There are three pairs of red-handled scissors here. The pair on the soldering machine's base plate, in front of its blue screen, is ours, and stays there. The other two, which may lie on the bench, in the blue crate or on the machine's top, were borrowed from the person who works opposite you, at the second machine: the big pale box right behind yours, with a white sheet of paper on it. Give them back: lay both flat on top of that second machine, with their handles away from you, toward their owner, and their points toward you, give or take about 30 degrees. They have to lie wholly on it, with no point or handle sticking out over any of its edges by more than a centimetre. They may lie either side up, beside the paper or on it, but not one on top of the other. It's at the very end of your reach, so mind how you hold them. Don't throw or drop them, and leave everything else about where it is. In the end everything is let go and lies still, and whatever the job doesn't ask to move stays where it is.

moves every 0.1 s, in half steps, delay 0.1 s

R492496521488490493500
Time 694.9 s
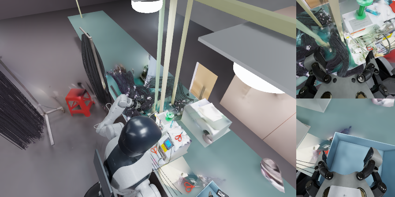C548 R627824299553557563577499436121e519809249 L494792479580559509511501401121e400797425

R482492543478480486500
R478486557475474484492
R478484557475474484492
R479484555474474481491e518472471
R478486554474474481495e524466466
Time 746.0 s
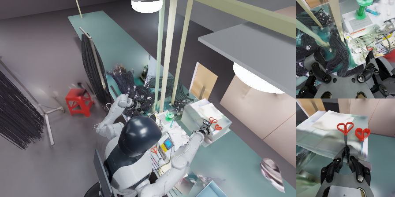C548 R641809436567532567570499429002e550767335 L494792479580559509511501401121e400797425

R493516503
R494512501
R497506501
R498504499
R497504501
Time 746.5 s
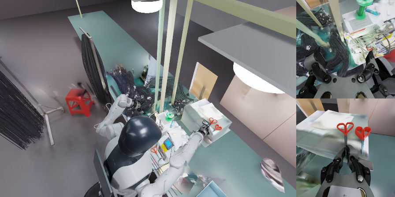C548 R640811436568532566570500428002e548769336 L494792479580559509511501401121e400797425

Re493502507
hold
R497504501
hold
Re494502506
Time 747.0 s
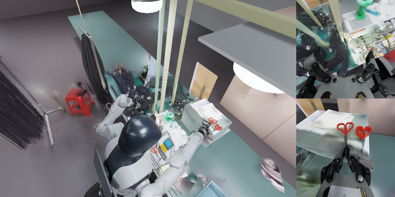C548 R640811436567532566570500429002e548769336 L494792479580559509511501401121e400797425

Re494502506
Re493502507
R502496501e493502507
Re491504506
hold
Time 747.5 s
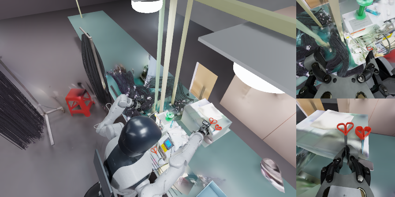C548 R641811436568532566570500428002e548769336 L494792479580559509511501401121e400797425

R497504501
hold
hold
R503496499
R503496499
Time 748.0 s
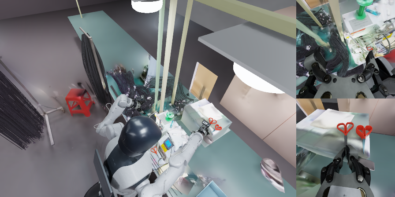C548 R640811436568532566570500429002e547769337 L494792479580559509511501401121e400797425

hold
hold
R497502501499500502514
R499502502500500500514
R501500498500500500511e496502502
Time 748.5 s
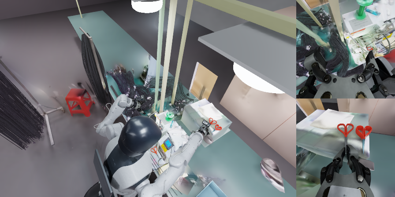C548 R640811437567532567570501429012e547769337 L494792479580559509511501401121e400797425

hold
hold
R503496499e495502504
Re491504506
R478494482500500500513
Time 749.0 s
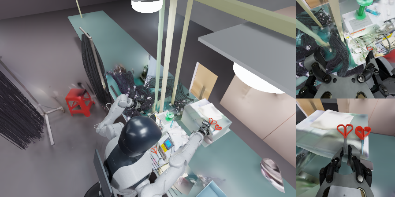C548 R640811436568532566570500428014e551766333 L494792479580559509511501401121e400797425

R458484462499500502513
R447466441500500500509e603418374
R461466449e566444407
R462466452498498503508e546454420
R462466448497498505508
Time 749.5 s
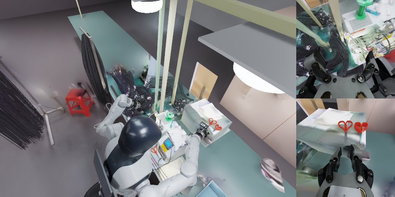C548 R631808427568534565569500428030e564756317 L494792479580559509511501401121e400797425

R465464447497498505505
R477474462
R483478468498500503507
R481480469498502503507
R483480470498502503500
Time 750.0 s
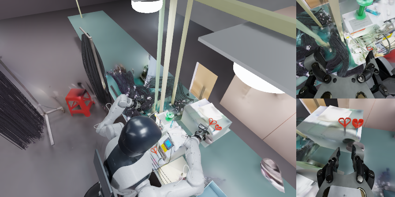C548 R624802417567538564569500428040e568749305 L494792479580559509511501401121e400797425

R486484477
R490486482497500501500
R493488484
R492490486499500502500
R492494486
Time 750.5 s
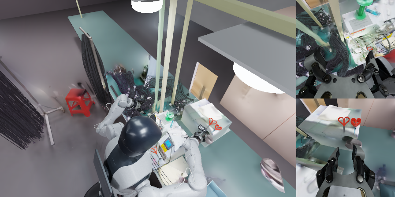C548 R621799413566540564570500428041e569745300 L494792479580559509511501401121e400797425

R494492487498500503500
R494492487
R496492491
R499498494
hold
